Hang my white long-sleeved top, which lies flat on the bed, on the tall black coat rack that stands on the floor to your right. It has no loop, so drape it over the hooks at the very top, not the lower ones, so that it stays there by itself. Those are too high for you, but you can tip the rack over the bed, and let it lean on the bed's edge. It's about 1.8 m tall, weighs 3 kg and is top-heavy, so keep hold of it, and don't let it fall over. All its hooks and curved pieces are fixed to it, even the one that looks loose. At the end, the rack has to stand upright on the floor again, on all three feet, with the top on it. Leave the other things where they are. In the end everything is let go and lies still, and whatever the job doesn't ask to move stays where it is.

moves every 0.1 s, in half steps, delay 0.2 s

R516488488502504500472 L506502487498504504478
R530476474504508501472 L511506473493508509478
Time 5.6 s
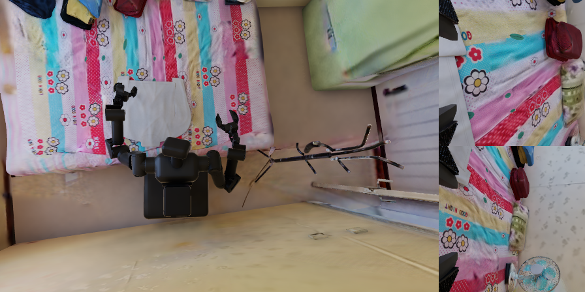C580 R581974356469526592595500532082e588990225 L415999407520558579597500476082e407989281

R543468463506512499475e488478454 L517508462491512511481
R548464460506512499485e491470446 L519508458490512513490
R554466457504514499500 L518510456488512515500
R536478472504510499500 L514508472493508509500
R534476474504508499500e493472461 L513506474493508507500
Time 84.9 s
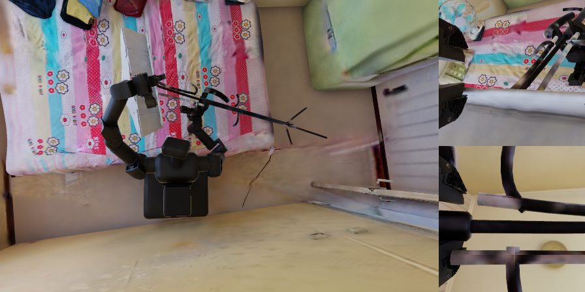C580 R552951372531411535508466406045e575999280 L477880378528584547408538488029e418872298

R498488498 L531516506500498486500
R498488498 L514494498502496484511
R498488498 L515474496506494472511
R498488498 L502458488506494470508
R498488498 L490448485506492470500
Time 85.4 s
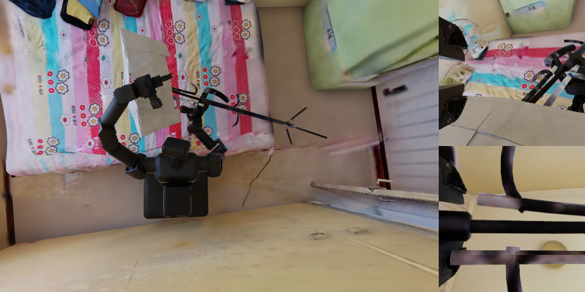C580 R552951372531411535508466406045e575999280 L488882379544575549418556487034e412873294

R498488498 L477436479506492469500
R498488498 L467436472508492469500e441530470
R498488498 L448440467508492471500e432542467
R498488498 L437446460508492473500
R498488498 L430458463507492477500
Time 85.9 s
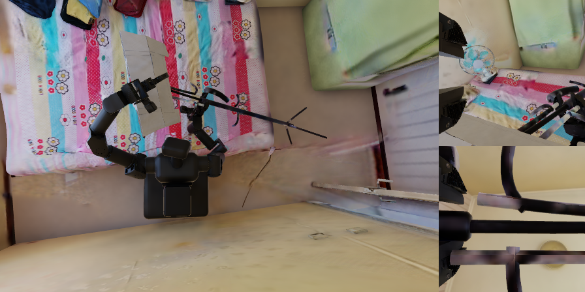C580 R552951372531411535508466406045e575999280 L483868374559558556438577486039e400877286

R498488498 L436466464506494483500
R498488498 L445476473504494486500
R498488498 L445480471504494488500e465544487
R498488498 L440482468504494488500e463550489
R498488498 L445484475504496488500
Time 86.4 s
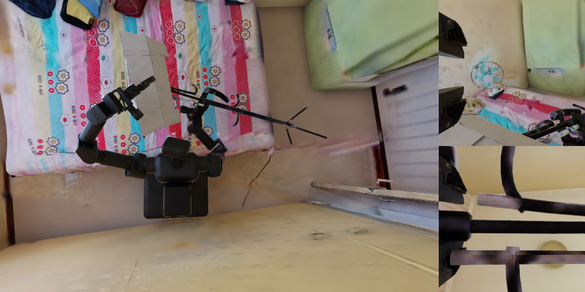C580 R552951372531411535508466406045e575999280 L468858366565544562453587487039e387887277

R498488498 L443488475503496490500
R498488498 L437488472503494490500
R498488498 L441484472503494490500
R498488498 L443486473503494492500
R498488498 L437488470503494492500
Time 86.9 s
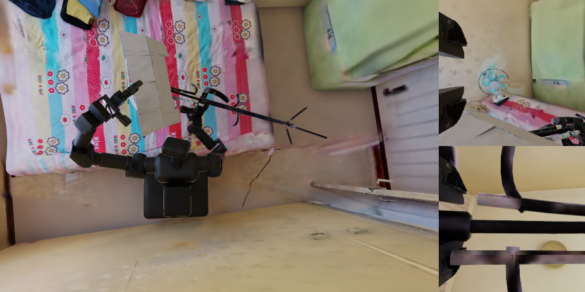C580 R552951372531411535508466406045e575999280 L453854358566535567463592488039e379898272

R498488498 L441488472503494490500e481540490
R498488498 L441490472503494490500e483540492
R498488498 L437496474503494492500
R498488498 L438496478503494492500
R498488498 L439496476503494492500
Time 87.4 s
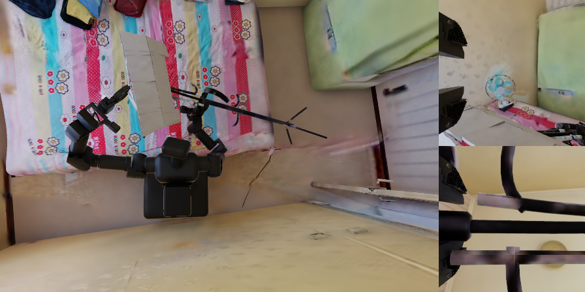C580 R552951372531411535508466406045e575999280 L440851351566529570470595489039e375905268

R498488498 L433494471503492492500
R498488498 L437494474503492492500
R498488498 L437496474503492492500
R498488498 L437498476503492492500
R498488498 L441498476503492494500
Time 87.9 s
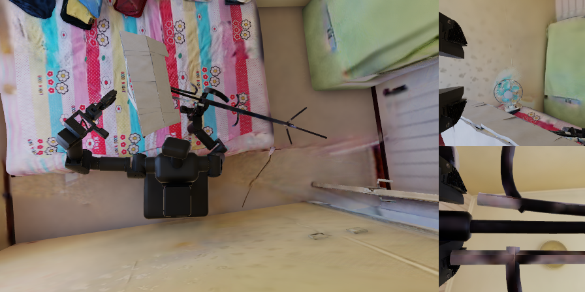C580 R552951372531411535508466406045e575999280 L426850345563523574477597490039e373912264

R498488498 L464500485502494496500
R498488498 L469500488502496496500
R498488498 L467502490502496498500
R498488498 L467500490502496498500
R498488498 L471500490500496498500
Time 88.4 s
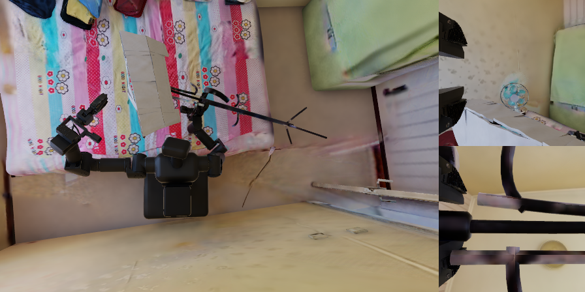C580 R552951372531411535508466406045e575999280 L415850341561518577482598491039e371917261

R498488498 L477500491500496498500
R498488498 L479500493
R498488498 L480502495500496498500
R498488498 L480502495
R498488498 L481502493
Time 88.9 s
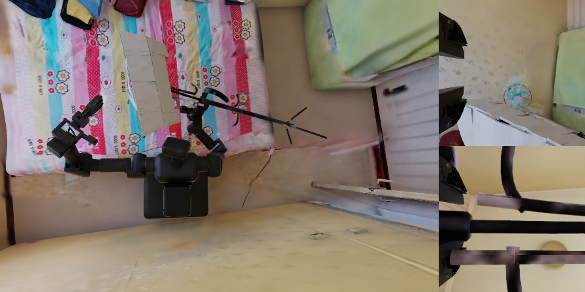C580 R552951372531411535508466406045e575999280 L410850338560517578484598492039e371919260

R498488498 L484502496500498498500
R498488498 L488500498
R498488498 L494500499
R498488498 L496500499
R498488498 L496500499
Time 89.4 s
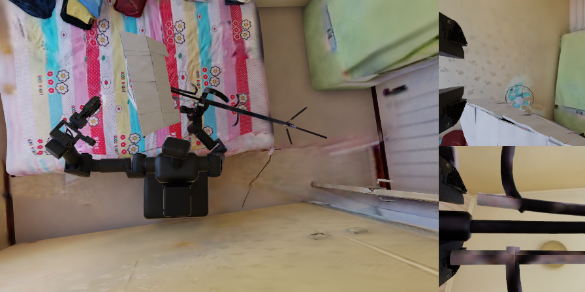C580 R552951372531411535508466406045e575999280 L408850338559516579485598492039e371920259

R498488498 L496502499
R498488498
R498488498
R498488498
R498488498
R504482501
R508478503
R513468506503500504490
R519462508501500506490
R526454513501500508490
R530450514501500508490
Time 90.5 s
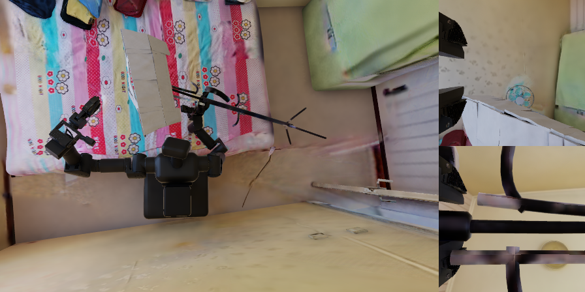C580 R553948373532412535508466406045e576999281 L407850337559516579485599492039e371920259

R536442519501500510490
R540438519501500510490
R544434520501500510490
R544432520501500510490
R546432520501500510490
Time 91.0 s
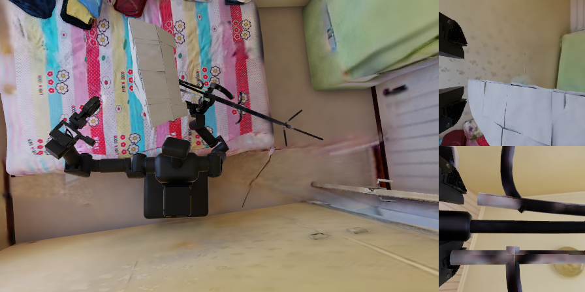C580 R562938379539416538511463408045e578998284 L407850337559516579485599492039e371920259

R546432520501500510490e525476538
R548432518498500512490e527474540
R544430520499500510490
R546432518501500510490
R550432521499500510490
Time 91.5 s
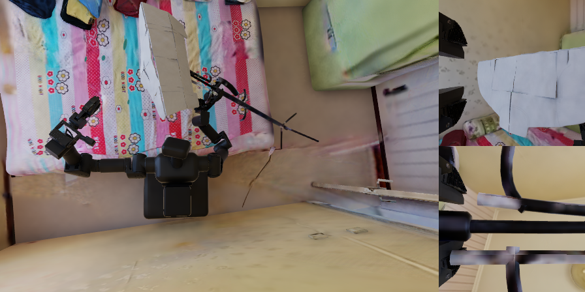C580 R573926386547423543514459410045e582994291 L407850337559516579485599492039e371920259

R550432519499498510490
R552432517499498510490
R554434517499498510490
R552432517499498510490
R552434517499498510490
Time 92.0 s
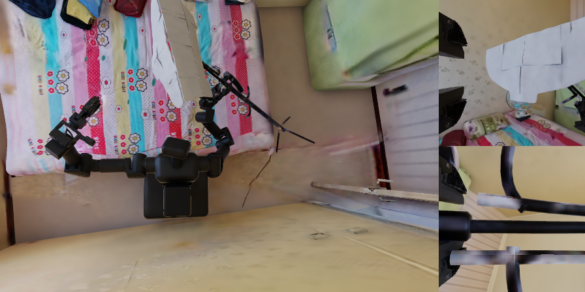C580 R587914394554432550521453414045e586988298 L407850337559516579485599492039e371920259

R552436517499496510490
R551438515499496510490e531460528
R549438514499496510490e531460526
R547436512499494508490
R549438510499494508490
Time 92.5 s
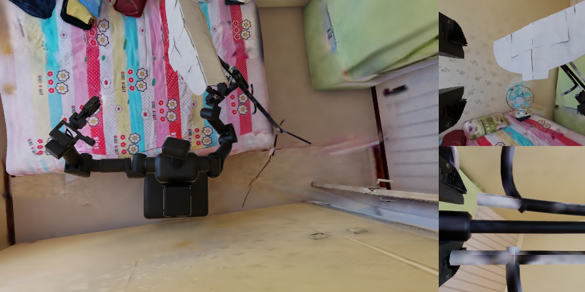C580 R598907401559443557528449419045e590982304 L407850337559516579485599492039e371920259

R547442508499496508490
R545444508501496508490
R543446510501494506490
R541450511499494506490
R539452509499496506490
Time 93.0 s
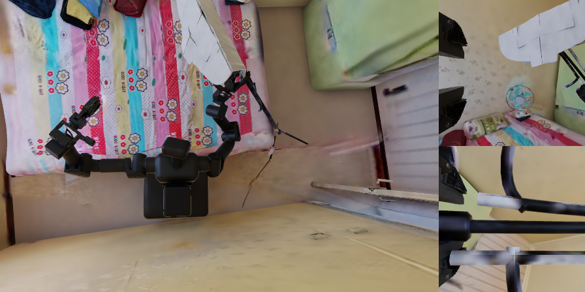C580 R609900406561453564538446425045e594975308 L407850337559516579485599492039e371920259

R541450507501496506490
R543450508501496506490
R543450508501494506490
R543452508501494506490
R544452506501496506490
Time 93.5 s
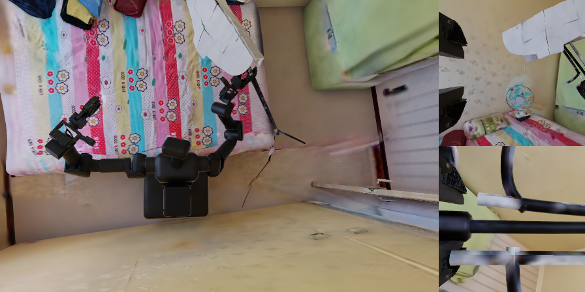C580 R618897412561463570546444431045e598968311 L407850337559516579485599492039e371920259

R543450508503496504490
R543450508503494504490
R545450508501494506490
R543446508503494506490
R546444506503494506490
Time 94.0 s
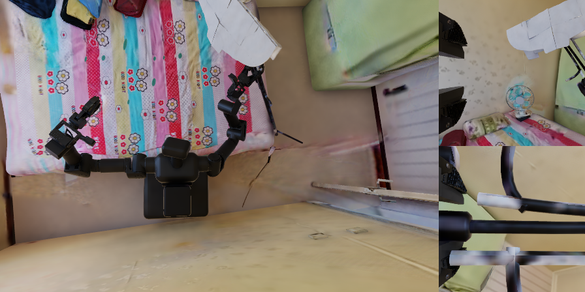C580 R627895417559473576555444438045e602962312 L407850337559516579485599492039e371920259

R548444506503494506490e530454500
R547444508505494505490e531452498
R550442506505496505490
R552442507505496505490
R553442509505496507490
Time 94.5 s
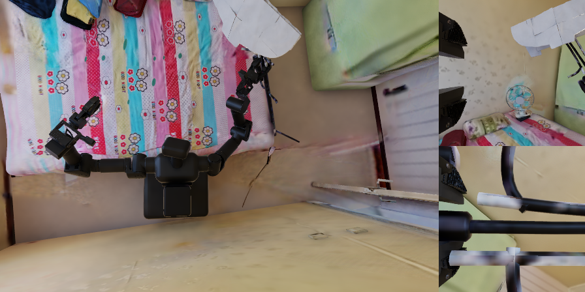C580 R638893422557484581563447444045e606954313 L407850337559516579485599492039e371920259

R557442509505496507490
R559442510505496507490e527444493
R560446508505496505490e528444489
R564448504507500505490
R565450494507500505490
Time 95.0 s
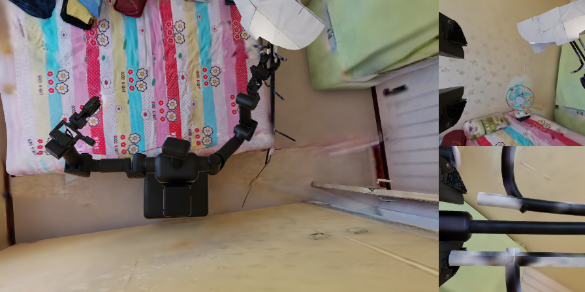C580 R652892428555494583571451450045e610944312 L407850337559516579485599491039e371920259

R562454486509498505490
R554454469512498504490e537476466
R550458454514500504490e542484455
R548462444512502502490
R542466443510500501490
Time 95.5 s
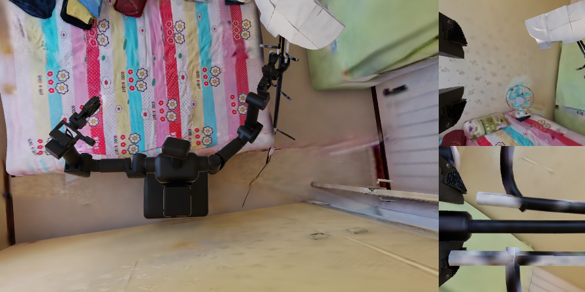C580 R665890426555497583574456449045e615938309 L407850337559516579485599492039e371920259

R540470441510498501490
R543472435510498501490e545492431
R534478452508500501490e540484439
R536482452506500501490
R535484450508498503490
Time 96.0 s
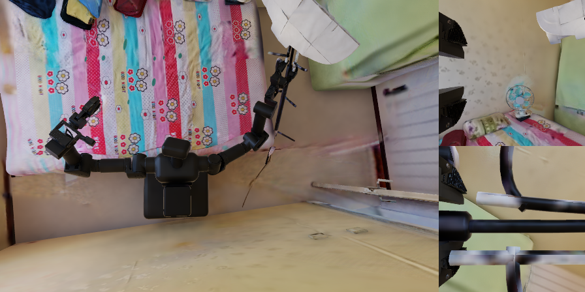C580 R675885412556493582575461446045e624938297 L407850337559516579485599492039e371920259

R539484445508500503490
R550486440507502505490e541454400
R548490440505500505490
R550494438506500503490
R554494438506502503490e501384379
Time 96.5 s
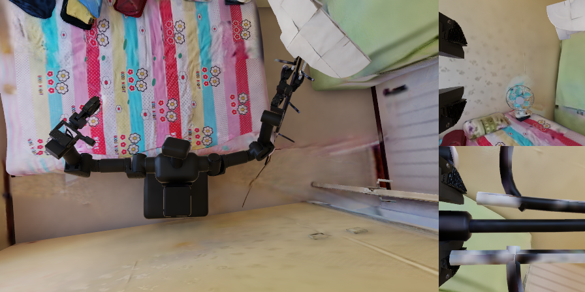C580 R683882400556490583576466445045e631931280 L407850337559516579485599492039e371920259

R566496428505504505490e494428408
R574494423505508507490
R563498431505504507490
R557500435505502507490
R557500435505502507490
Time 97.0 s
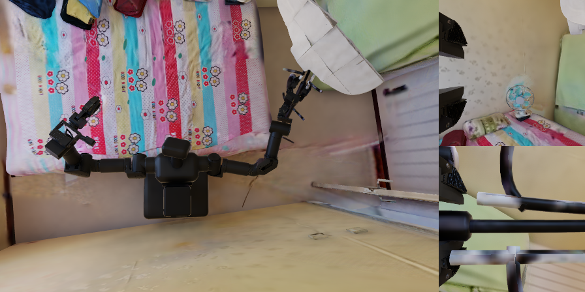C580 R693879385556486582577470443045e633912255 L407850337559516579485599491039e371920259

R559502433505502507490
R561502431505502509490
R561504431505504509490
R561504431505504509490
R559506431505502509490
